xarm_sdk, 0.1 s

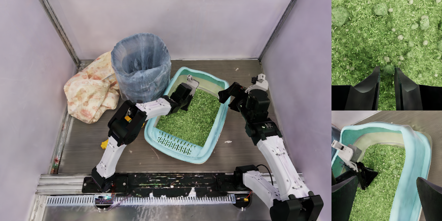R 320 -250 249, 93 9 -36, -9 -89 -44, 87. L 417 -86 35, 61 -43 -66, -58 -81 0, 19. Camera -154 28 978, 49 0 -87, -1 -100 0
right.set_servo_cartesian([319.7, -250.1, 249.4, -129.3, -55.1, -50.6])
right.set_gripper_position(850)
left.set_servo_cartesian([417.2, -86.2, 35.2, -179.8, -48.3, -35.8])
left.set_gripper_position(181)

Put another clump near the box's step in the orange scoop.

right.set_servo_cartesian([319.8, -250.2, 249.5, -129.2, -55.1, -50.7])
left.set_servo_cartesian([414.5, -83.6, 39.2, -177.9, -48.3, -37.6])
left.set_gripper_position(116)
